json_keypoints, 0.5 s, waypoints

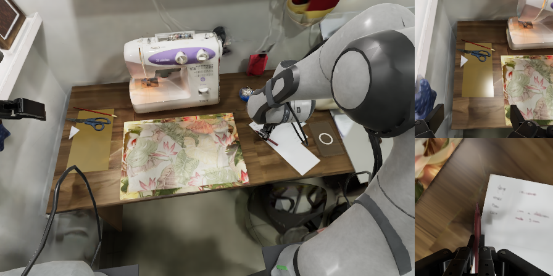R 473 -319 27, -3 -1 -100, 65 -76 -1, 9. L 352 354 392, 48 -2 -88, -2 -100 1, 88. Camera -18 6 817, 54 -9 -84, -13 -99 3
{"right": {"points": [477.0, -317.4, 147.2, 464.0, -308.4, 27.4, 482.8, -330.0, 27.1]}, "left": {"points": [294.2, 356.2, 497.5, 350.7, 299.7, 392.7, 352.5, 408.1, 391.5]}}

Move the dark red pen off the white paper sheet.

{"right": {"points": [374.0, -298.8, 161.4, 364.9, -295.6, 41.4, 383.7, -302.4, 41.4]}}
